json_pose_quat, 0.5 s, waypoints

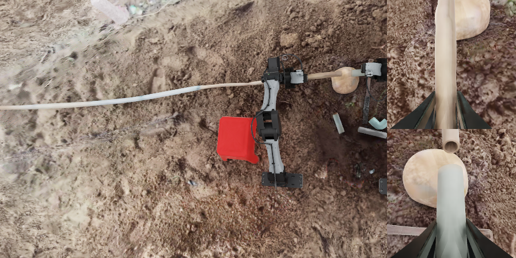R 518 -120 90, 14 67 -73, 98 1 20, 30. L 511 169 84, 19 -70 -69, -98 -5 -21, 24. Camera 23 -21 1811, 12 40 -91, 6 -91 -40
{"right": {"position": [0.518, -0.120, 0.090], "rotation": [0.188, -0.629, -0.684, -0.319], "gripper": 0.030}, "left": {"position": [0.511, 0.169, 0.084], "rotation": [0.188, 0.640, -0.661, 0.344], "gripper": 0.024}}

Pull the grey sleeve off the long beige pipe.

{"right": {"position": [0.515, -0.126, 0.087], "rotation": [0.189, -0.633, -0.684, -0.310], "gripper": 0.000}, "left": {"position": [0.503, 0.150, 0.083], "rotation": [0.214, 0.628, -0.660, 0.352], "gripper": 0.000}}
